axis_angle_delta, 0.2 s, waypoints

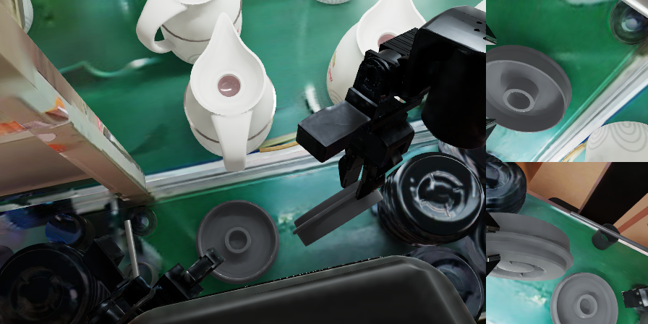R 260 -182 228, -48 16 -86, 82 44 -37, 20. L 190 64 92, 33 -51 -80, 44 -67 60, 69. Camera 149 9 938, 24 -5 -97, -20 -98 0

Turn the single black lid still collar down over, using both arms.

right position: 0.0 0.0 0.1; rotation: 0.29 -0.10 0.95 0.1; gripper: 0.0
left position: 2.8 -2.2 1.3; rotation: 0.19 -0.81 -0.55 14.1; gripper: 7.0
